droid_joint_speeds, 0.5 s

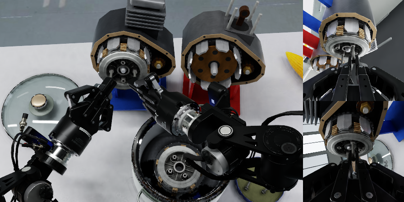R joints 76 -7 2 84 7 -34 0, 478 113 247, 68 63 -38, -31 -22 -92, 9. L joints -31 40 -22 -91 -4 -10 -34, 475 169 250, 87 -49 7, 23 52 82, 10. Camera 96 67 902, 46 1 -89, 3 -100 0

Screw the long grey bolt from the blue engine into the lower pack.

[0.56, 0.08, -0.24, -0.14, -0.03, 0.18, -0.66, 1.00, 0.38, -0.46, -0.35, 0.17, 0.02, -0.27, -0.22, 1.00]
